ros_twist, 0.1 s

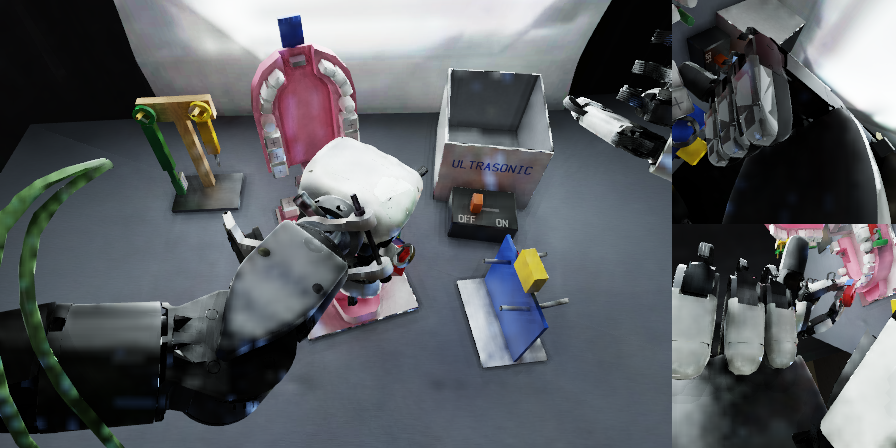R 450 -198 234, 50 26 -83, -25 -87 -42, 64, tips 37 117 71, 39 29 80, 25 72 4, 39 72 -9, 54 69 -26. L 414 16 109, -3 -51 -86, 88 -42 22, 20, tips 32 -91 67, 31 -47 68, 17 -69 6, 32 -69 -7, 46 -70 -20. Camera 180 42 485, 59 3 -81, -1 -100 -5

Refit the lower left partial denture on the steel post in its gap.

right_twist: {linear: {x: 0.000, y: 0.000, z: 0.000}, angular: {x: 0.00, y: 0.00, z: 0.00}}
right_gripper: {position: 0.062}
right_thumb: {thumb_x: 0.000, thumb_y: 0.000, thumb_z: 0.000}
right_index: {index_x: 0.000, index_y: 0.000, index_z: 0.000}
right_middle: {middle_x: 0.000, middle_y: 0.000, middle_z: 0.000}
right_ring: {ring_x: 0.000, ring_y: 0.000, ring_z: 0.000}
right_little: {little_x: 0.000, little_y: 0.000, little_z: 0.000}
left_twist: {linear: {x: 0.071, y: 0.063, z: 0.019}, angular: {x: 0.32, y: -0.34, z: -0.40}}
left_gripper: {position: 0.000}
left_thumb: {thumb_x: 0.000, thumb_y: 0.000, thumb_z: 0.000}
left_index: {index_x: 0.000, index_y: 0.000, index_z: 0.000}
left_middle: {middle_x: 0.000, middle_y: 0.000, middle_z: 0.000}
left_ring: {ring_x: 0.000, ring_y: 0.000, ring_z: 0.000}
left_little: {little_x: 0.000, little_y: 0.000, little_z: 0.000}
